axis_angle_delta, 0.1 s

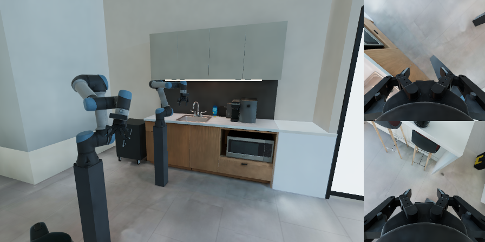R 424 -774 265, -2 -37 -93, -88 -43 19, 72. L 327 602 297, -2 1 -100, -67 -75 1, 85. Camera 1099 -1557 611, -33 92 -22, 94 34 0

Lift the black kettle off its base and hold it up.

right position: 5.0 -9.7 -1.7; rotation: -0.75 -0.15 -0.64 17.1; gripper: 6.4
left position: 0.0 0.0 0.0
